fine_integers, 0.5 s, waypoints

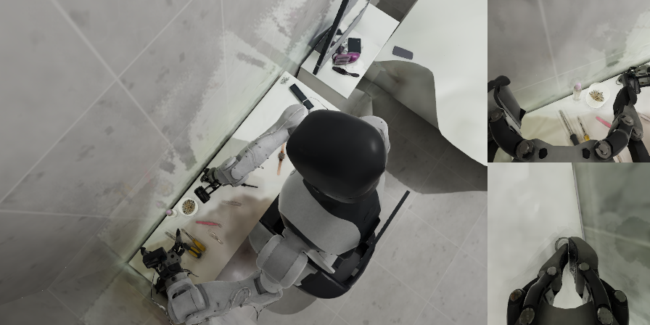R 421 174 18, 45 35 -82, 89 -16 42, 0. L 356 446 282, 89 -37 -28, -39 -92 -3, 120. Camera 144 247 1383, 13 -17 -98, -78 -62 0
42119,17408,1846,21647,20015,9235,0,35642,44607,28237,22989,-4950,17397,12020

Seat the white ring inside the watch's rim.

42171,17414,1131,21633,20031,9234,0,35642,44607,28237,22989,-4950,17397,12020
